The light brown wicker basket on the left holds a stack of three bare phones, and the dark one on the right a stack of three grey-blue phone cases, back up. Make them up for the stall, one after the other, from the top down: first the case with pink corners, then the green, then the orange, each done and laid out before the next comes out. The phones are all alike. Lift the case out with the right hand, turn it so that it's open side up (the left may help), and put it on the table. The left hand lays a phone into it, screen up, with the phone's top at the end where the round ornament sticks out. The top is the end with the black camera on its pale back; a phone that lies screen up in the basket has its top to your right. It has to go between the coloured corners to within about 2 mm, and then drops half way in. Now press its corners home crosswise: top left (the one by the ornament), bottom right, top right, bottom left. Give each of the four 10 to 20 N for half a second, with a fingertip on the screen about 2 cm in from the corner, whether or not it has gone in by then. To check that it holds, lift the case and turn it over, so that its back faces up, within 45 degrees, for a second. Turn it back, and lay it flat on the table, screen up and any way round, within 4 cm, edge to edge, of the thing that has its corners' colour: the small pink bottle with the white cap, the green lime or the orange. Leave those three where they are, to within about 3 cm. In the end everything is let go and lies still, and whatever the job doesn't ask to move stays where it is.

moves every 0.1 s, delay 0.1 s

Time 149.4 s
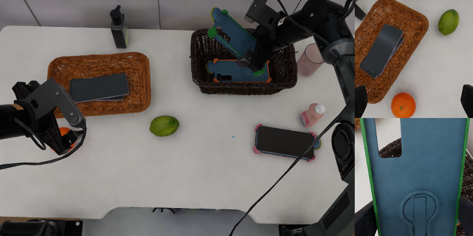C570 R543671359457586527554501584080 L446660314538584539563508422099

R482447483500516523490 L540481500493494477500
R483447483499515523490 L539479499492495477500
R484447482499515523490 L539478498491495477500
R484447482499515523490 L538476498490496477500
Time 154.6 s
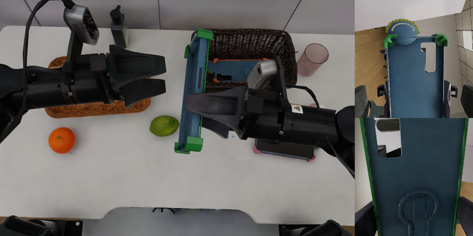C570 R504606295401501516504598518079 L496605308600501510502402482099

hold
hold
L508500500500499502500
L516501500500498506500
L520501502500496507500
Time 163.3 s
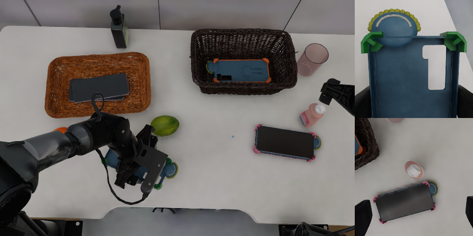C570 R597670322509595530590505457098 L480711294522597486452498412080

L491524496503512504490
L494521498503508503490
L496518499502506502490
L497518499501504502490
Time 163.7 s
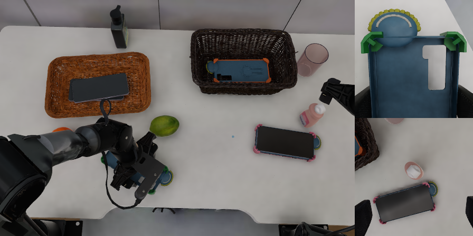C570 R597670323509595530590505457098 L478718293518598487444499417080

L498515499501503501490
L498513498
L498510498
L498509498
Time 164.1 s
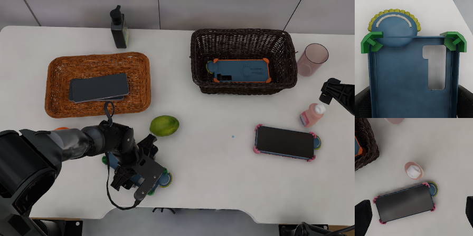C570 R597670323509595530590505457098 L478722294517598487442499418080

L499510498
L499511499
L498509499
L498506498
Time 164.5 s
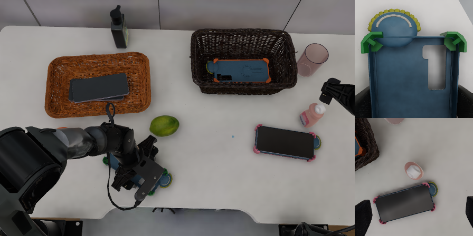C570 R597670323509595530590505457098 L478724294517598487442499418080

L498503498
L498503498
L498503498
L498502498
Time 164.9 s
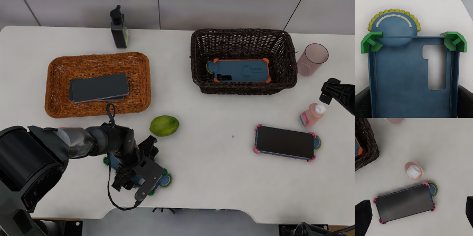C570 R597670323509595530590505457098 L478725294517598487442499419080

L498502498
L499501498
L499501498
L499501499
L499501499
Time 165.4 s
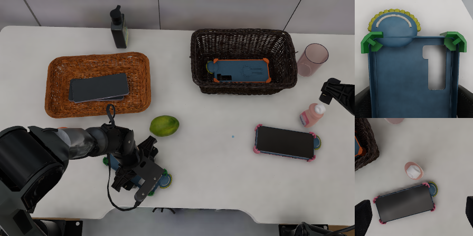C570 R597670323509595530590505457098 L478725294517598487442500419080

L499501498
hold
hold
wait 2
L499501499500501501514
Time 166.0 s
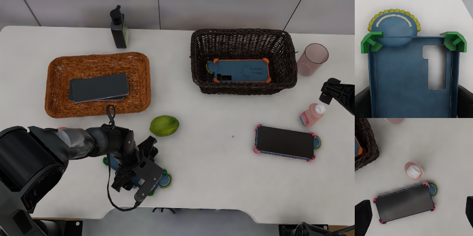C570 R597670323509595530590505457098 L478725294517598488442500419080

L499501499500501501514
L499500499500501501511
L500500500
hold
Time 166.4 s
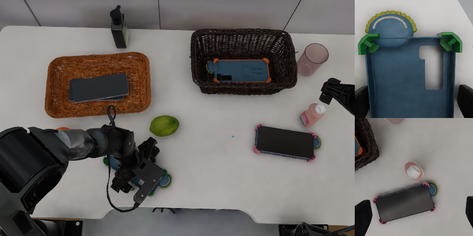C570 R597670323509595530590505457098 L478725293516598488440500420091

hold
hold
L501495500500500500500
L502489501
